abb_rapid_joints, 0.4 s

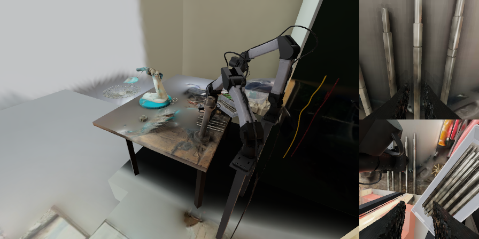R joints -13 93 65 -53 -28 -20, 323 -226 218, 24 42 -88, 19 -90 -38, 33. L joints -41 148 106 -47 -4 -54, 367 -70 18, 6 3 -100, 22 -98 -2, 20. Camera -78 815 645, 53 -64 -55, -77 -64 0
T_ROB_R: MoveAbsJ [-13.3,93.0,65.4,-53.4,-27.6,-20.2], vmax, fine, tool0;
T_ROB_R: g_MoveTo 33.2;
T_ROB_L: MoveAbsJ [-40.5,147.5,105.9,-46.6,-4.0,-53.7], vmax, fine, tool0;
T_ROB_L: g_MoveTo 20.0;

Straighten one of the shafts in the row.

T_ROB_R: g_MoveTo 33.4;
T_ROB_L: MoveAbsJ [-40.6,135.7,110.2,-59.5,-9.7,-53.8], vmax, fine, tool0;
T_ROB_L: g_MoveTo 23.9;
